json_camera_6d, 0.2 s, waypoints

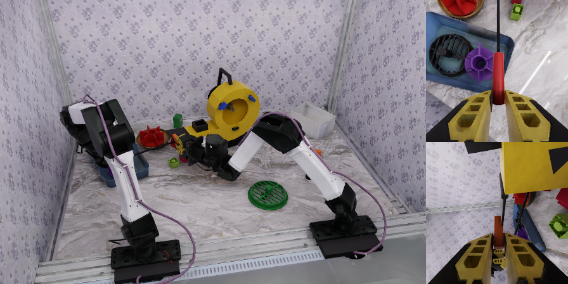R -126 -3 1394, -74 -42 52, -9 84 54, 14. L -353 64 1316, 33 55 77, 71 39 -58, 18. Camera 941, 0 -81 -58
{"right": {"position": [-0.126, -0.003, 1.394], "rotation": [0.662, -0.355, 0.660, -0.089, 0.837, 0.540], "gripper": 0.014}, "left": {"position": [-0.353, 0.064, 1.316], "rotation": [0.620, -0.738, 0.267, 0.714, 0.388, -0.583], "gripper": 0.018}}

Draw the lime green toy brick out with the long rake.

{"right": {"position": [-0.126, -0.006, 1.394], "rotation": [0.656, -0.347, 0.670, -0.099, 0.841, 0.532], "gripper": 0.000}, "left": {"position": [-0.347, 0.076, 1.334], "rotation": [0.615, -0.744, 0.260, 0.716, 0.388, -0.581], "gripper": 0.000}}
